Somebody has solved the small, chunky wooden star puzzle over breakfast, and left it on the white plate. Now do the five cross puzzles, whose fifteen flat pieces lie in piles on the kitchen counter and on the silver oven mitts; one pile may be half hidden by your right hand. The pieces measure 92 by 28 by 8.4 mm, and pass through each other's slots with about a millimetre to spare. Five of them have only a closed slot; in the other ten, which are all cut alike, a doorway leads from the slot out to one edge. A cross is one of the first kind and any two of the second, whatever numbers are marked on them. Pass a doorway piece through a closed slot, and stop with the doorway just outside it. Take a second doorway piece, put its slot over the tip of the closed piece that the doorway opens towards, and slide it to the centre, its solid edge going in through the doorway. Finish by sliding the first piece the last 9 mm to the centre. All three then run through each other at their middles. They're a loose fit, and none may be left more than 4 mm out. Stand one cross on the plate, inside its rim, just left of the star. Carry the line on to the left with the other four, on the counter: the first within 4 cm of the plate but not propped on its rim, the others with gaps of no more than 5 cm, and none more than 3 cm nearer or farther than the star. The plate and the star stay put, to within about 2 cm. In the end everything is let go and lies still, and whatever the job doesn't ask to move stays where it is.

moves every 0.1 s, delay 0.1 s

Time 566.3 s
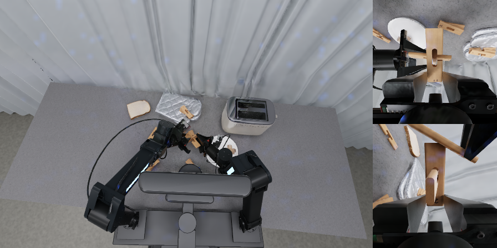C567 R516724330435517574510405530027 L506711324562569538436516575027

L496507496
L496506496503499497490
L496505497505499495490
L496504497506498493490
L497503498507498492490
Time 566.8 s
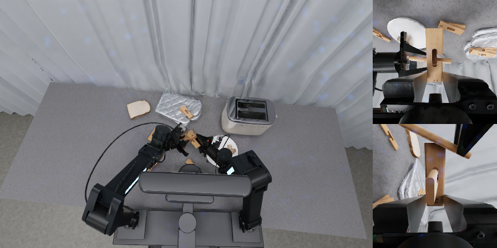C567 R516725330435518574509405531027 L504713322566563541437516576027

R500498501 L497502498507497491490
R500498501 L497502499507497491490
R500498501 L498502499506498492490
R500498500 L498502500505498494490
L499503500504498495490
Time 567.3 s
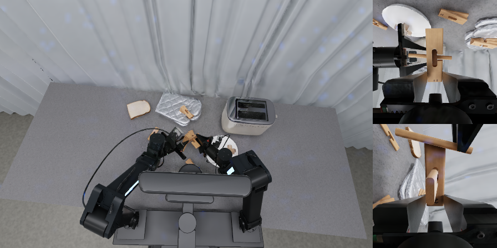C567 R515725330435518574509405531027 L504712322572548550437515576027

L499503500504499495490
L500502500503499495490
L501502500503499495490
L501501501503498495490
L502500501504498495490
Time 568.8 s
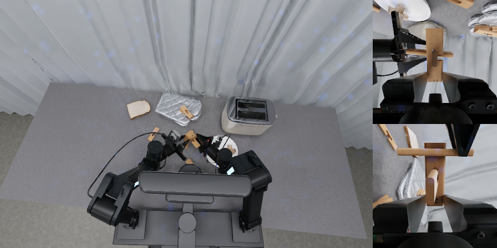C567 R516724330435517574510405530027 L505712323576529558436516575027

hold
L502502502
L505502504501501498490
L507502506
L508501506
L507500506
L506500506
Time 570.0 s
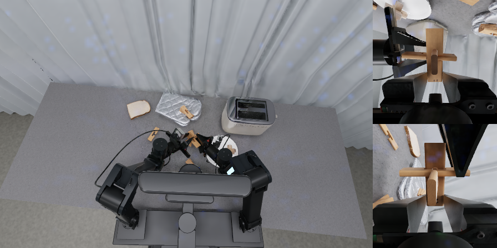C567 R516724330435517574510405530027 L510714327577527557438517576027

L503500504
L505500505500499500490
L504501504
L502501502
hold
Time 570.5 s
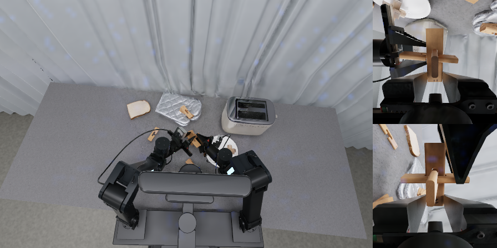C567 R516724330436517575510405530027 L512714329577527558437517576027

hold
hold
L500501501500500500516
L500501501500500500516
L499500500500500500511
R502500502 L499499499
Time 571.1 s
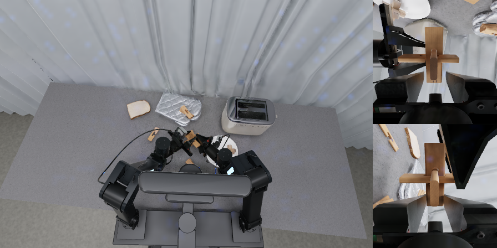C567 R515724330435517574509405530027 L512715329577528558437517576040

R502500502 L497498497
R502500502 L494498495
R502500501 L491496492
L487496490
R502503504497502500490 L479495491491495496500
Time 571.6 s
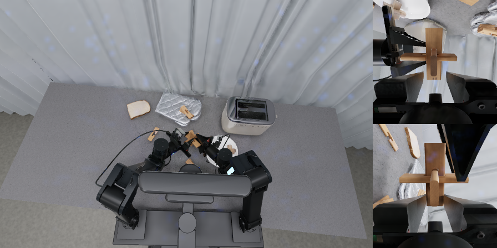C567 R515724330435517574510405530027 L510714327576527559436517575041

R504507507494503500490 L472497493483491493500
R509513512487506499490 L467505501469482486500
R512517514483508498490 L467514506459475481500
R516521514478511497490 L466522506454469479500
R519524512475512497490 L466525504453466478500
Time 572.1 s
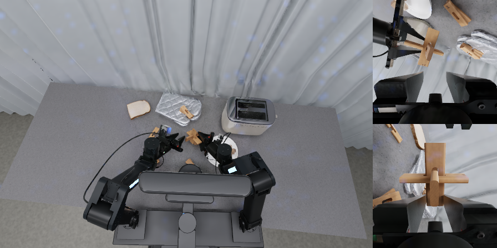C567 R519728335441529575511411544027 L496714327566540564427554542041

R523523508474513497490 L465530497454464480500
R525522504474514496490 L464534492455462481500
R526519498474514496490 L463536484457460484500
R527516494475515496490 L463537478458458486500
R529513488475515495490 L462535471459456488500
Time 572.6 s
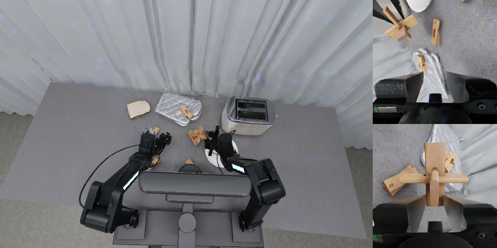C567 R529736337458559569519432571027 L480728325543570557447571453041

R530509484475515494490 L461532468461455491500
R531505479476515494490 L461528462463453494500
R531503474476515493490 L462525458465451496500
R531502470477515493490 L464518455468451499500
R531501468477515493490 L465512455470452502500
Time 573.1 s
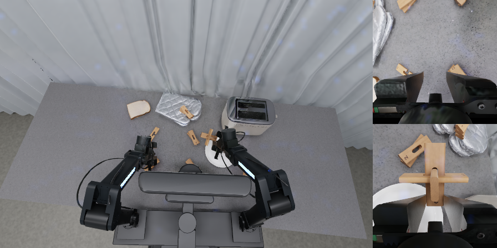C567 R542736330477583550532458585027 L463741311518593530509529405041

R527506471481513494490 L470506459475458504500
R522511473484510494490 L475503463479464505500
R514513482490506496490 L481501471484473504500
R508513490494504497490 L486500477488480504500
R504509495497502498490 L492500485493490503500
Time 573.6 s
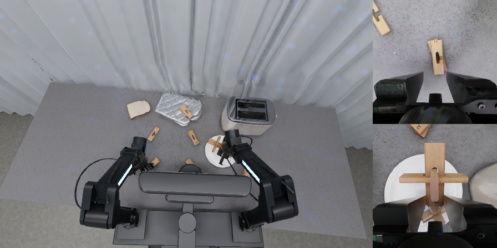C567 R550738320489594533542474587027 L451742298503600506560503420041

R503505496498502499490 L495500490496496502500
R502503497 L497500493497498501500
R503503496 L497500493497499501500
R503502496 L497500493497499501500
R502502496 L497500493
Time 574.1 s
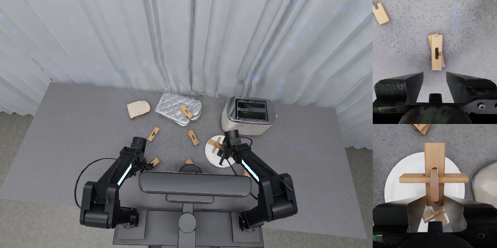C567 R551740320490594533543475587027 L450742296501600503564502424041

R502502497 L498500495
R502501498 L499500497
hold
hold
hold
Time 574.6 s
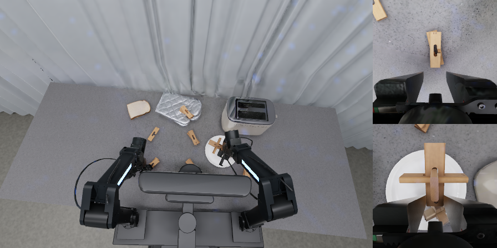C567 R551740319491594531544476587027 L450742295501600501565501424041

hold
R501500502502503498490 L500508500
R501500503503505497490 L500516501
R498502505507510495490 L500526502
R495503506510514494490 L501531503
R486512499513516495490 L501526504
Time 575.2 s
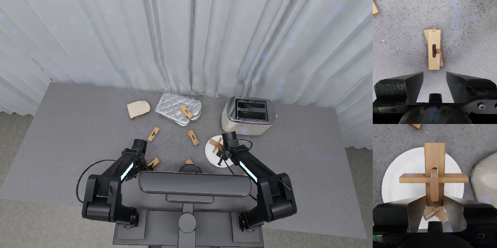C567 R551741319499593536549469581027 L450749294500600500565500424041

R477520491514517496490 L501518505
R485522490516519497490 L501509505
R496517494519521498490 L500504503
R509511501519521498490 L500501502
R513506506518518499490
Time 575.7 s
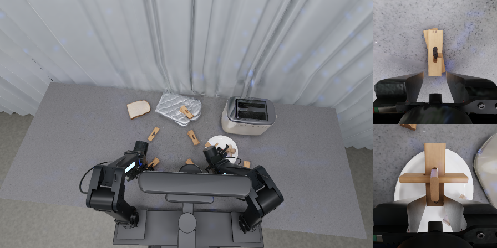C567 R546751314520582553564448557027 L450755295500600501565500424041

R512505507513512500490
R507508504509507500490
R502509502505503500490
R500508501
R499505501
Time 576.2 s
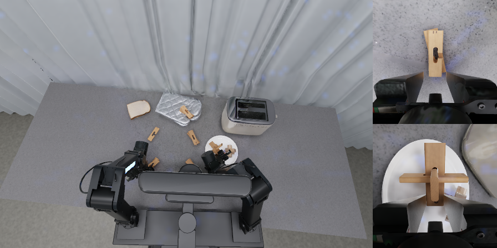C567 R550755316530573561570440538027 L450756295500600501565501424041

R500505501
R500503500
R500502499
R500502499499500500514
R500502499499500500512
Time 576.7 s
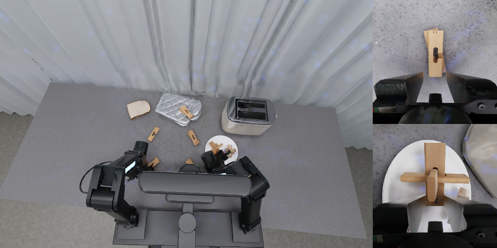C567 R550756316530572562570439537029 L450756295500600501565501424041

R500501498499500500507
R499500497
R499498496
R497495495
R496492492
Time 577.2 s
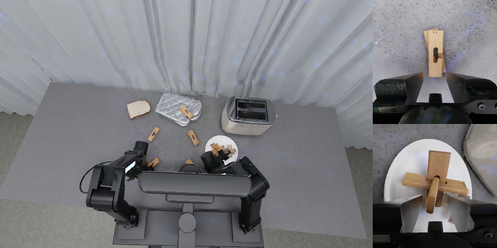C567 R549756316530573562571440537038 L450756295500600501565501424041

R496489490
R495486487
R494484485
R492486481495493493500
R492488478490486487500
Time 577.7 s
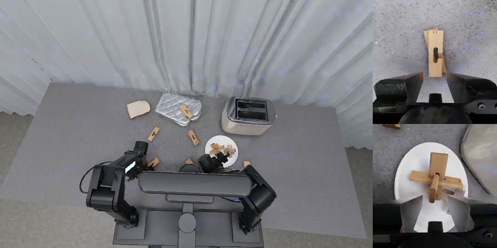C567 R546750311529573562569439539038 L450756295500600501565501424041

R492495478482474477500
R492500481477466470500
R492505485473459468500
R492507488471456468500
R491508494470453470500
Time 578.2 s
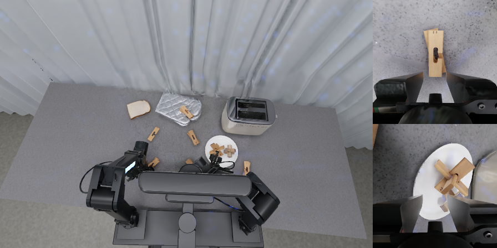C567 R542748303531580552518442579038 L450756295500600501565501424041

R490508498470452472500
R487506506470450477500
R485504511469448480500
R481500515471446485500
R477499514473444488500
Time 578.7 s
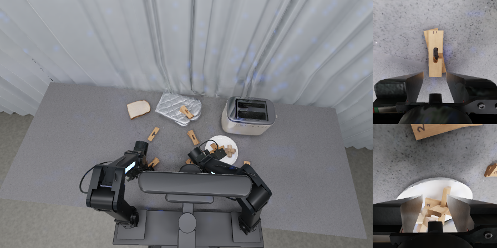C567 R535751307527590534439489578038 L450756295500600501565501424041

R473497509475442492500
R469496503477441494500
R466495495479441496500
R465495490481441498500
R465498485483443500500
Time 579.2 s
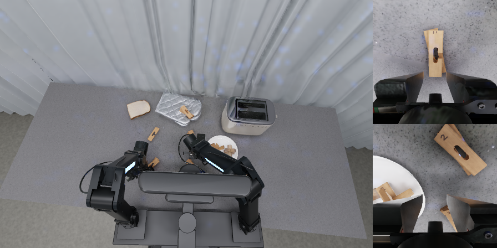C567 R522749311512598516401512500038 L450756295500600501565501424041

R465500482485445502500
R471509482488455503500
R476516484491463503500
R485518490495478502500
R490516496498489502500
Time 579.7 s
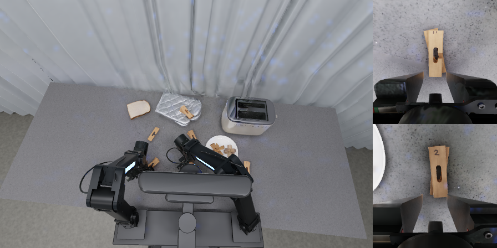C567 R509753304503600501425503433038 L450756295500600501565501424041

R493509500499495503500
R495504500499498502500
R497500500
R497500500
R497500500
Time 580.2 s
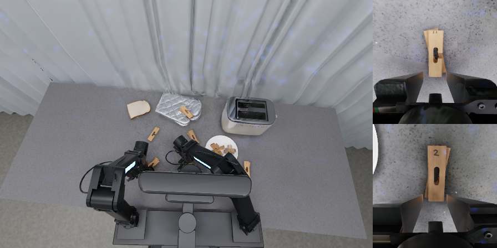C567 R508756304503600500430502429038 L450756295500600501565501424041

R496500501
R497500500
hold
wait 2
R499505500
R499510500
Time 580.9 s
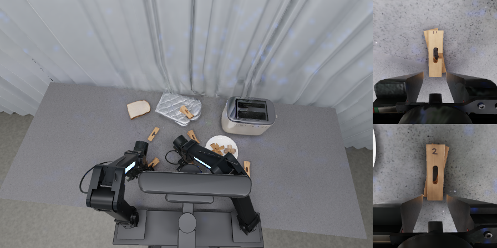C567 R507756304502600499430501429038 L450756295500600501565501424041

R500513500
R500513499
R500510499
R500506499
R500503499
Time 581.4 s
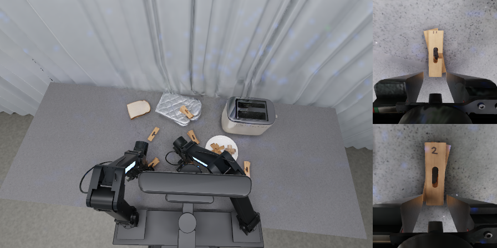C567 R507761304502600500430501428038 L450756295500600501565501424041

R501502499
R501502499 L500505499
R501501499 L500511499
R501501499500500500478 L500513500
R501500499500500500478 L500512501
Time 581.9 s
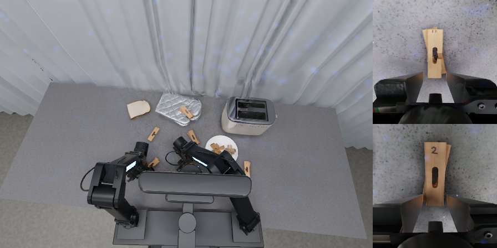C567 R507761304502600499430501428032 L450758295500600501565500424041

R500499500500500500489 L500508501
R500500500500500500490 L500505501
R500500500500500500490 L500502501
R500499500500500500490
R500497500
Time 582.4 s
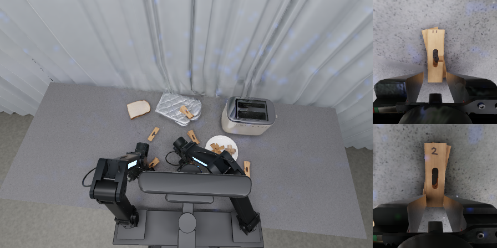C567 R507761304502600499430501428027 L450761295500600501565501424041

R500495500
R500488500 L500500500500501500474
R500481500 L500500500500501500474
R495477508502508507490 L500500499500500500486
R491476515504516513490 L500500499500500500490
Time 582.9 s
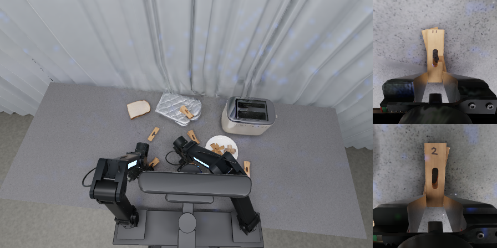C567 R507757304501600499429500429027 L450761295500600501565501424027

R487483527505529523490 L500500500500500500490
R484490534505536530490 L500500500500500500490
R485490539504539536490 L500497500
R486485541504538539490 L500495500
R491477540503535540490 L500489499
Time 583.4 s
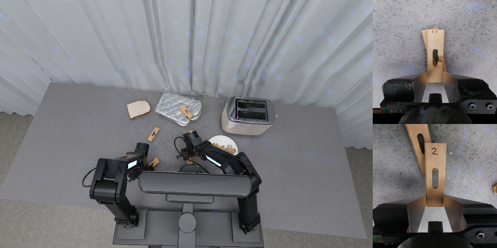C567 R504753315465593514409470470027 L450761295500600501565501424027

R495472537502531541490 L500484499
R502466530501526541490 L504474507499504499490
R507462524501523541490 L509467514499508497490
R512459516501518539490 L522468530498518493490
R515457509502513537490 L533472540496526490490
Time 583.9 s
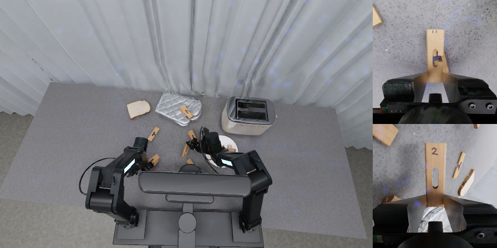C567 R507743327430559540439421509027 L452750301503600502560500420027

R515461501502508531490 L541477546497531488490
R513467497502505525490 L544480543497533487490
R509475495502502517490 L547482537498534487490
R507481496502501512490 L549483533498533487490
R504488498502501507490 L546485516498526489490
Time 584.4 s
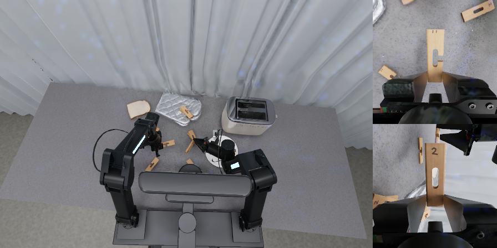C567 R513730326418528550476404513027 L472739324521598495514492401027

R501493500501500503490 L542488502499518492490
R500496501 L530491493499510496490
R500497501 L521495492499504498490
R500496502 L510498495
R500496502 L504498498
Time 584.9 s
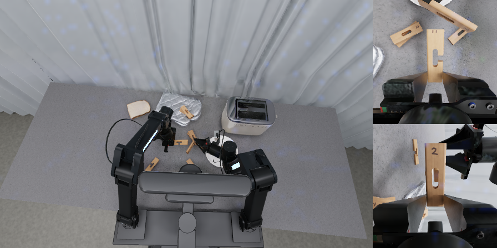C567 R514729326417525550479403514027 L488735324528595488491490401027

R500497501 L501498500
R500497501 L501498500
R500497501 L501498500
L501498500
L501498500
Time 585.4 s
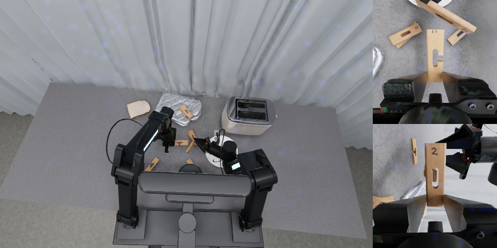C567 R514728326417524551480403513027 L488735324528595488491490401027

hold
hold
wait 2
L504499498500500499490
L508498495501499498490
L507498495
